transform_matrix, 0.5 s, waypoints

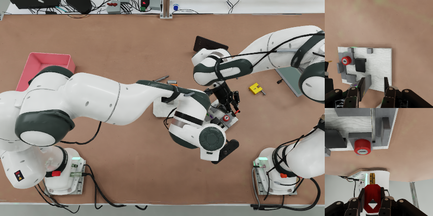R 226 -332 127, -64 -59 -50, 66 -75 3, 30. L 109 -184 169, 26 -22 -94, -57 75 -34, 36. Camera -96 30 1036, 36 0 -93, 0 -100 0
right matrix: 0.391 0.664 -0.637 0.226 0.308 -0.747 -0.590 -0.332 -0.867 0.034 -0.496 0.127; gripper: 0.030
left matrix: -0.778 -0.569 0.264 0.109 -0.624 0.749 -0.224 -0.184 -0.070 -0.339 -0.938 0.169; gripper: 0.036

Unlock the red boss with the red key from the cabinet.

right matrix: 0.383 0.630 -0.676 0.226 0.320 -0.777 -0.542 -0.313 -0.867 -0.009 -0.499 0.101; gripper: 0.000
left matrix: -0.779 -0.569 0.264 0.109 -0.623 0.751 -0.221 -0.184 -0.072 -0.336 -0.939 0.169
